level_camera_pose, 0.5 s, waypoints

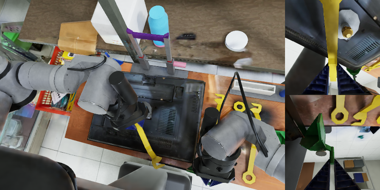R 81 739 -124, -10 87 -48, 98 0 -20, 11. L -147 662 64, 8 97 -21, 91 1 42, 18. Camera 854, -19 95 25, 98 20 0
R520685219490587452598500480011 L463666266508597479591501542018

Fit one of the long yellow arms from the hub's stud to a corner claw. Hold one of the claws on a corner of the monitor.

R520685219490587452598500480000 L479666258511598484583500556000
